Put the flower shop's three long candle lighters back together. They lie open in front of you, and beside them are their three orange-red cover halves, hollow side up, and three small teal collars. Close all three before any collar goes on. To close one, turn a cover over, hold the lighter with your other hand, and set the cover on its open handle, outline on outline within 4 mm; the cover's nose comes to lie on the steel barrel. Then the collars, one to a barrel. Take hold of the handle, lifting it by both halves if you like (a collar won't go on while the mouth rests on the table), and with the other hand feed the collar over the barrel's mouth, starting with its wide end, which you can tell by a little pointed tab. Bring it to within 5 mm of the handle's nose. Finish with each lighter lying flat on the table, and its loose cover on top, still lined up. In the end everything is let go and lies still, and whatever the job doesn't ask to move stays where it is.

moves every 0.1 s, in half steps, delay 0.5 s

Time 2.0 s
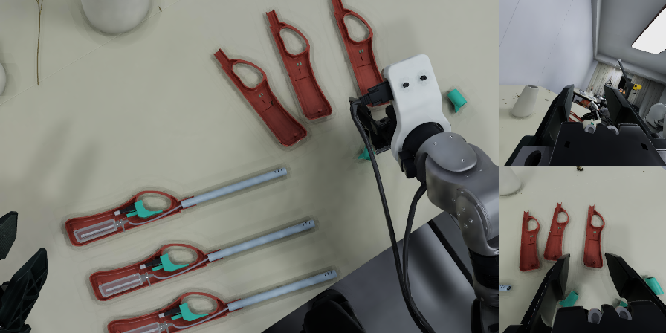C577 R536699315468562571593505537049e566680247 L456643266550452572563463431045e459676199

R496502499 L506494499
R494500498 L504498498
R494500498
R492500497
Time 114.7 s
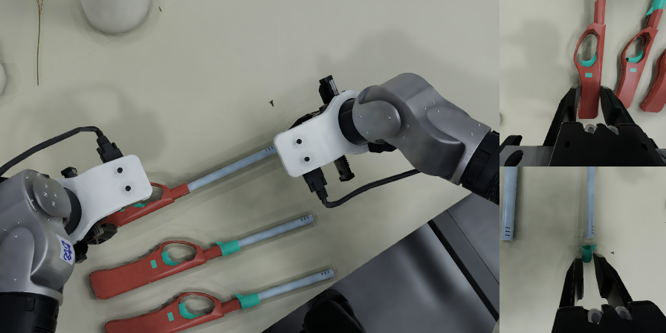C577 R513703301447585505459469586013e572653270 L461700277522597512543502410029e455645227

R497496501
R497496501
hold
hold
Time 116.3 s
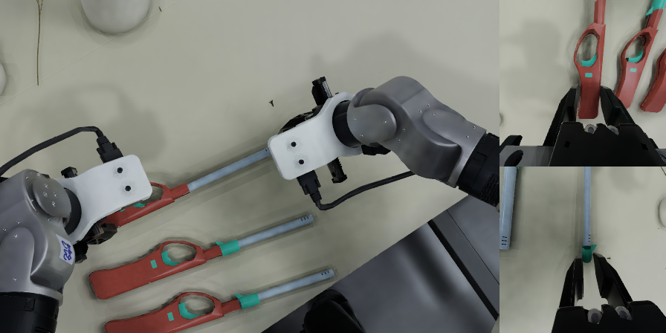C577 R511703301444582507460466585013e571653270 L461700277522597512543502410029e455645227

R501492496501502496490
R499492494505506484490
R497494493512510474490
R494498494516512465490
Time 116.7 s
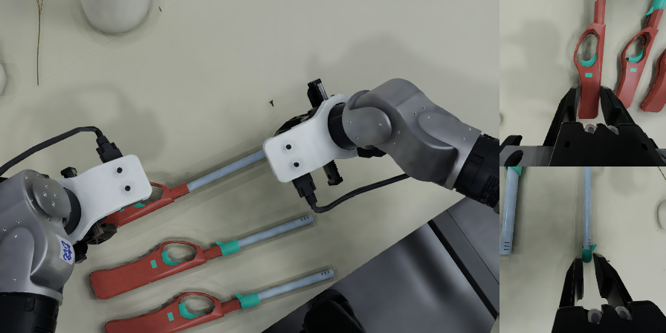C577 R510702300444583507459466585013e571653270 L461700277522597512543502410029e455645227

R495506492516514460490
R498510492516516458490
R498512492517516459490
R505512496511512472490
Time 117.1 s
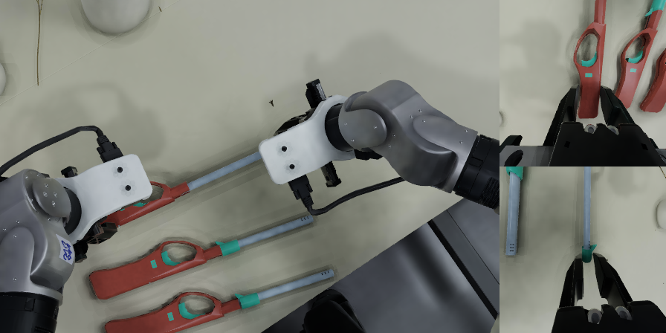C577 R509700299448585510459466585013e570652271 L461699277522597512543502410029e455645227

R515512503506508483490
R515508503503504492490
R506504502
R504504501
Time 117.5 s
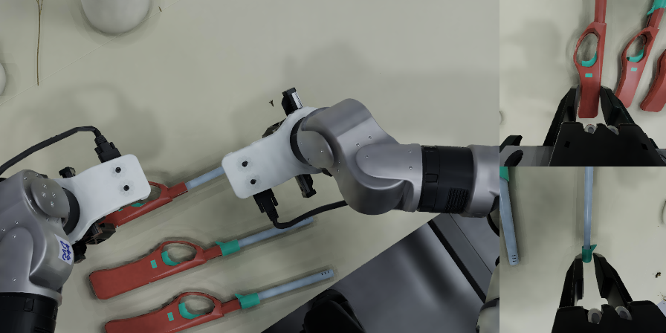C577 R506699298468592522458466584013e562651275 L461700277521597512543502410029e455645227

R504502501
R502502501
hold
hold
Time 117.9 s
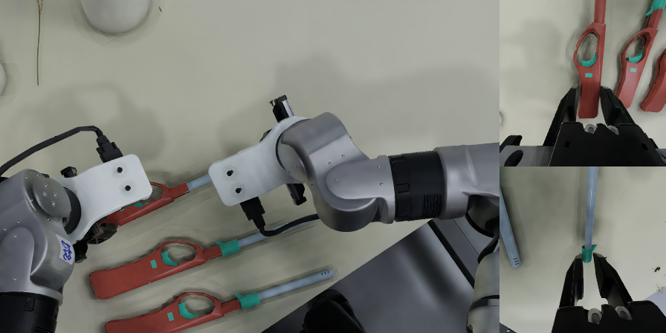C577 R507700298477594526458467584013e557651276 L461700277521597512543502410029e455645227

hold
hold
R489500491490500505508
R479500484482498510500 L500500500500504500490
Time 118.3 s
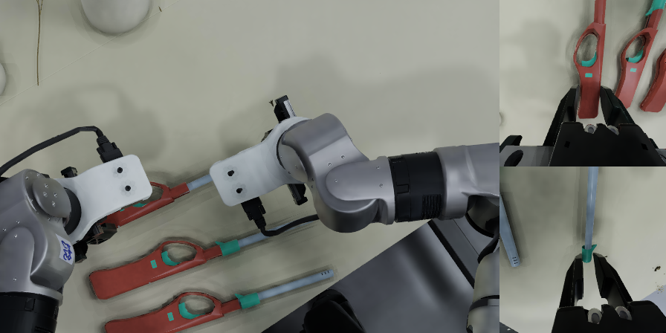C577 R507700298478594527458466584013e556651276 L461700277522597512542502409029e455645227

R467500474475498517500 L500500500500506500490
R463500469471498519500 L500500500500508500490
R458498465469500523500 L501500498498510499490
R454496465466500526500 L498500499499510502490
R449496464466500530500 L500502500499510502490
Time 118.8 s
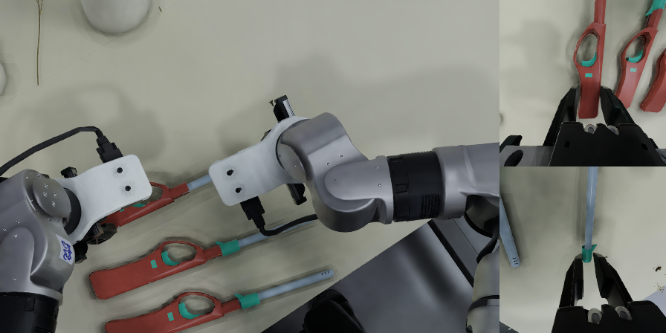C577 R507701298478594525458468585013e556651276 L461700277522597512542502409029e455645227

R446496462466500530500 L503504502500512500490
R448496466469500530500 L503506502500510500490
R455498473474502526500 L502508501500510500490
R469498482482500520500 L503508499500506500490
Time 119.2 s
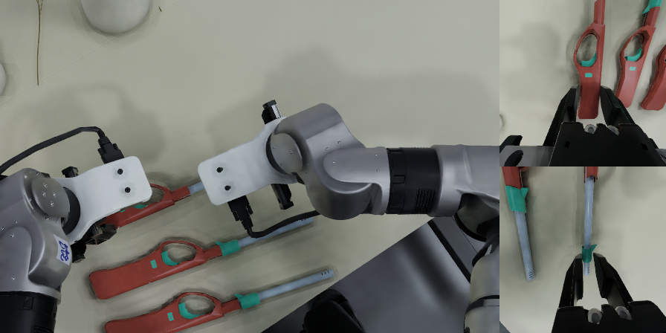C577 R501701293469594510462478590014e555654276 L461700277522597511539501408029e455645227

R472498484487498513500 L503510499
R474500488490498508500 L503512499
R474502488491498506500 L503514499
R478502490493498503500 L501514498
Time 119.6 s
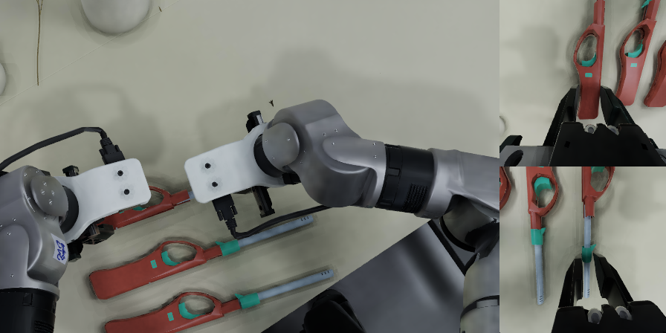C577 R494702288455589493466490593014e554658274 L460700277523597509535501406029e456646228

R481502492493498503500 L501516498
R484502492 L501514498
R489502495 L501512498
R490500493 L501510498
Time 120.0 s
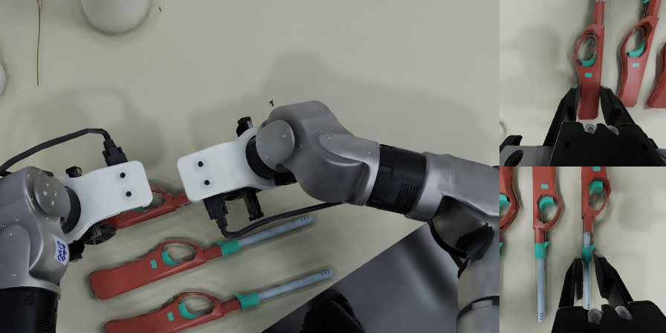C577 R490703286450586487467495594014e552660273 L461702277523597509533501406029e456647228

R492500495 L501510498
R492500495 L499510497
R493500496 L499508497
R494500494 L498508496
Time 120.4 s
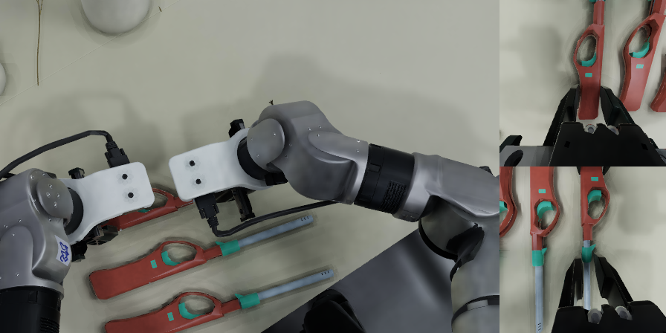C577 R488705285450585485468498595014e550661273 L461704277523597509533501406029e457648229

R494500494 L498506496
R494500494 L499506494
R496500495 L499506494
R496500495 L498504496
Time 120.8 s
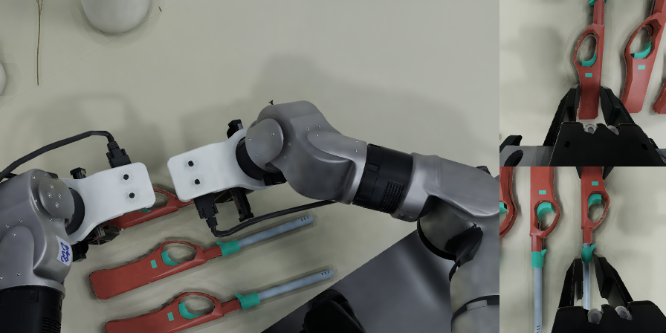C577 R488705285450585484467498594014e549661273 L461704278524597510532501405029e457648229

R498500496 L498502496
R498500496
hold
hold
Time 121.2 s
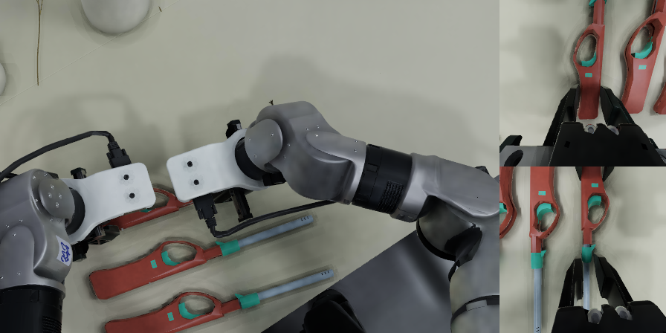C577 R487705285449585484467498594014e549661273 L461705278524597510532501405029e457648229

hold
R498498499
R497500498
R497500498
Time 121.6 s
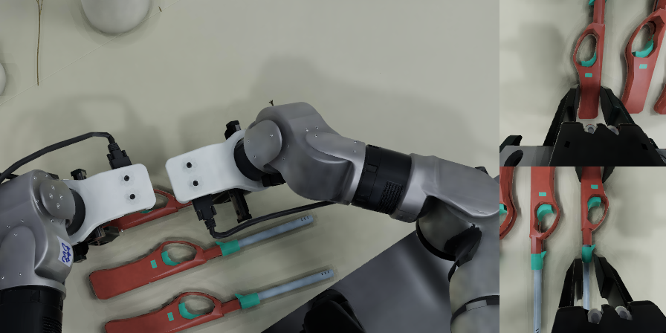C577 R487705285449585484467498594014e549661273 L461705277523597509532501405029e457649229

R494498498
R499498502
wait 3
R499498502501500498514
R499498502501500498513
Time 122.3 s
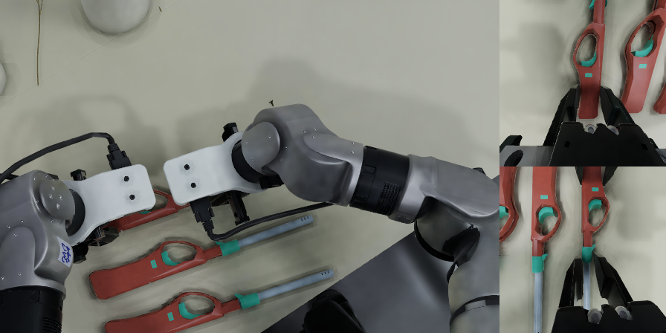C577 R486705284449584483466498594014e549661273 L461705277523597509532501405029e457648229

R501498503501502498508 L500500500500502500515
R502498504 L499500502500502500515
R502498504 L501498503502502501512
L501496503
L501496503
L499496502
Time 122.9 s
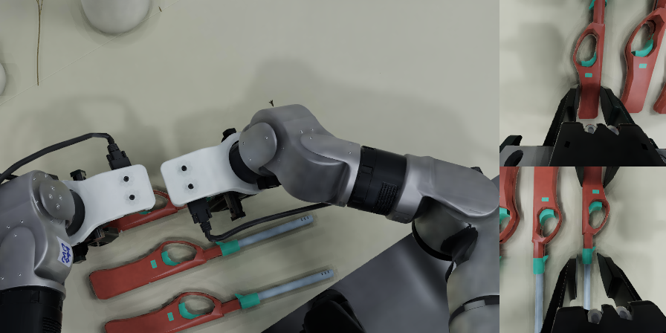C577 R486705284449584483466498594025e548661273 L461705277523597509532501405030e457649229

R499490502 L498490503
R500484500 L499482504
R503466502 L500466500
R506454502 L500454493503498499500
